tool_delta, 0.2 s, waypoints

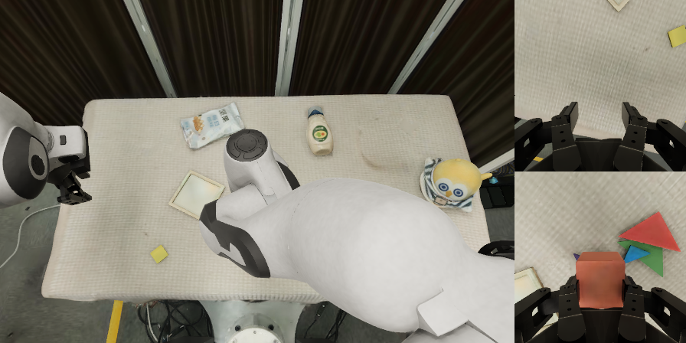R -24 777 250, -1 100 0, 67 0 -74, 41. L -415 682 271, 0 100 0, 28 0 -96, 51. Camera 850, -1 91 41, 100 1 0

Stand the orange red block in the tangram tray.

R487470499500501492460 L500500500500500500500
